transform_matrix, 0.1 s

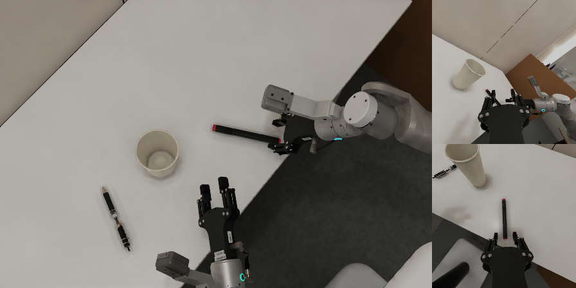R 424 -174 53, 48 31 -82, 54 -84 0, 43. L 420 9 150, 80 -60 -1, -38 -52 76, 45. Camera 225 207 1379, 20 -20 -96, -71 -71 0
right matrix: 0.689 0.541 0.483 0.424 0.441 -0.841 0.314 -0.174 0.576 -0.003 -0.817 0.053; gripper: 0.043
left matrix: 0.463 -0.384 0.799 0.420 0.607 -0.519 -0.601 0.009 0.646 0.763 -0.007 0.150; gripper: 0.045

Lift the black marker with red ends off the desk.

right matrix: 0.690 0.541 0.481 0.424 0.444 -0.841 0.310 -0.174 0.572 -0.001 -0.820 0.052
left matrix: 0.464 -0.385 0.798 0.420 0.608 -0.517 -0.603 0.009 0.644 0.765 -0.006 0.150; gripper: 0.044
